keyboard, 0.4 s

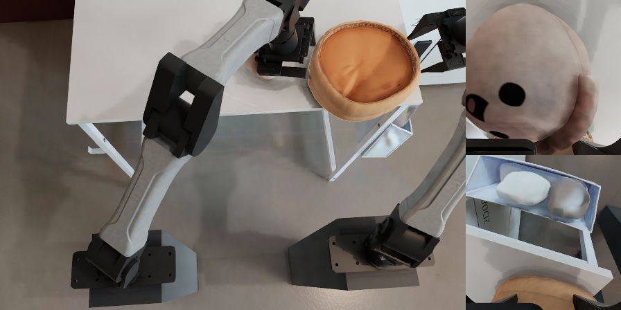R 394 737 467, -29 95 12, 27 20 -94, 74. L 166 742 458, 28 95 15, 18 -20 96, 74. Camera 789, 0 95 31, 100 0 0

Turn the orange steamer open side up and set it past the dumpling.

R> a10 r31 s3 k1 j2 L> a9 r8 w1 k2 e1 l3
